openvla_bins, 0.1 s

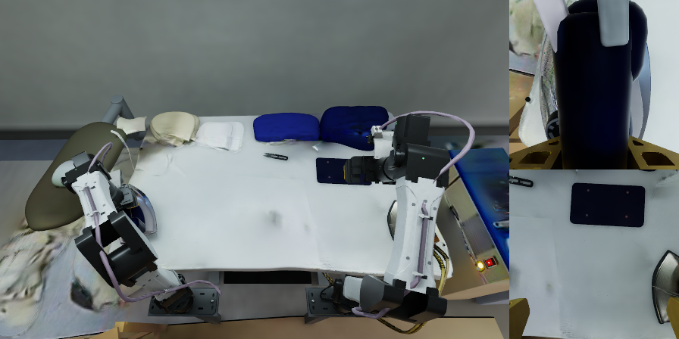R 306 7 723, 2 7 100, 100 -1 -2, 94. L -411 118 873, -3 42 90, 93 -33 19, 33. Camera 926, -2 -54 -84

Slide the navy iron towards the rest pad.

128 128 128 128 128 128 255 135 129 128 128 129 129 0
